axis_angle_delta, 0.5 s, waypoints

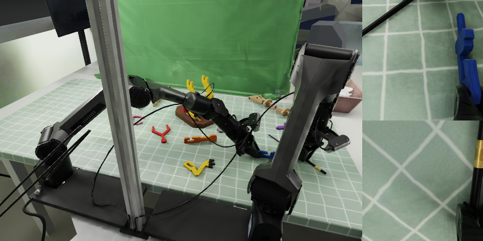R 298 -429 12, 0 -2 -100, -71 71 -2, 16. L 269 -278 11, -3 -77 -64, -100 5 -1, 7. Camera -390 -207 531, 81 25 -54, 29 -96 0

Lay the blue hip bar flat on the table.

right position: 0.6 0.8 5.3; rotation: -0.03 -0.61 0.79 3.8; gripper: 3.9
left position: -1.1 0.9 2.7; rotation: 0.17 0.98 0.10 5.6; gripper: 0.0
